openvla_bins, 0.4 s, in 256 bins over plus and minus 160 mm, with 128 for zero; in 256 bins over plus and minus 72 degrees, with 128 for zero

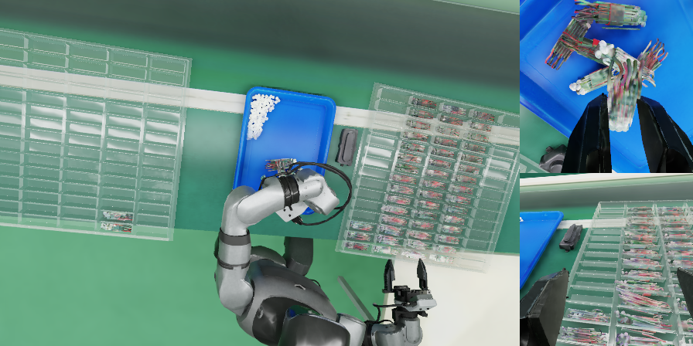R 378 235 920, 0 -100 10, 98 2 18, 80. L 88 23 922, -27 -20 94, -66 -68 -33, 20. Camera 991, 11 17 -98

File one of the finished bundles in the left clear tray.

128 128 128 128 128 128 255 129 147 129 107 138 137 0
